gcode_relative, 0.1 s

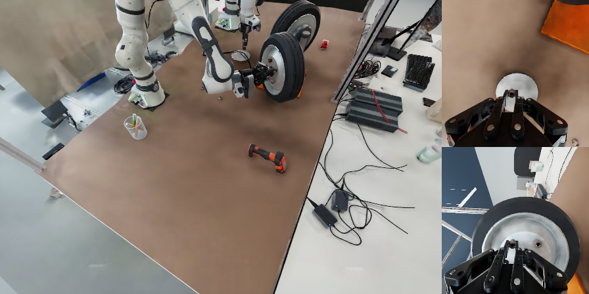R 624 -244 236, 68 73 1, 5 -4 -100, 20. L 285 162 72, 0 -1 -100, 51 -86 0, 21. Camera 853 -1130 863, -29 48 -83, 87 50 -2

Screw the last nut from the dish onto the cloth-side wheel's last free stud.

T1 G91 G1 X0.4 Y0.4 Z-0.5 A7.9 B8.3 C0.7 S0.2
T2 G91 G1 X0.2 Y-0.3 Z-0.1 A0.0 B0.0 C0.0 S0.0
